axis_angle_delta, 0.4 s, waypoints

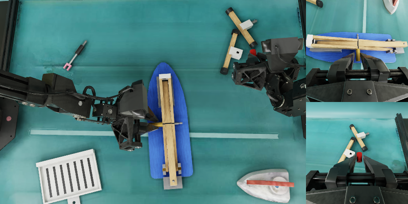R 171 -253 60, 81 7 -58, 8 -100 -1, 14. L -7 12 32, -4 -75 -66, -99 -6 14, 12. Camera -164 5 799, 27 1 -96, 0 -100 -1

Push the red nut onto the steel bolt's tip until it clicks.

right position: -6.0 5.0 0.0; rotation: 0.01 -0.01 1.00 30.4; gripper: 0.0
left position: 0.0 0.0 0.0; rotation: 0.94 0.32 -0.09 0.8; gripper: 0.0
